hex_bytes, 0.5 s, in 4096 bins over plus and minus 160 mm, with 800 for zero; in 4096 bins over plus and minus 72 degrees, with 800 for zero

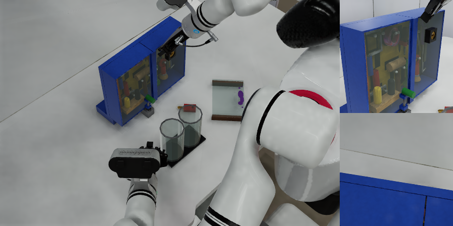R -18 822 830, -50 81 30, 51 0 86, 0. L -47 899 580, 4 42 91, 100 0 -4, 0. Camera 1050, 0 80 60, 100 0 0

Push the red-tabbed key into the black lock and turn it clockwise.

4988947029EB6F776D9E2800800800800800800FFF
